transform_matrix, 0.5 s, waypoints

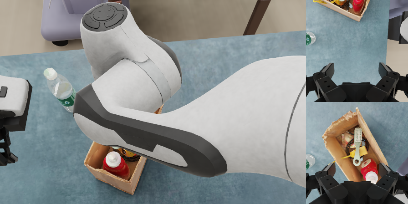R 392 96 253, 0 0 -100, -84 -54 -1, 85. L 321 332 307, -3 1 -100, -100 1 3, 85. Camera 84 49 866, 48 -4 -88, -9 -100 0
right matrix: 0.543 -0.840 0.004 0.392 -0.840 -0.543 0.003 0.096 -0.001 -0.005 -1.000 0.253; gripper: 0.085
left matrix: -0.006 -0.999 -0.034 0.321 -1.000 0.006 0.012 0.332 -0.011 0.034 -0.999 0.307; gripper: 0.085

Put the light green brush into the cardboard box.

done
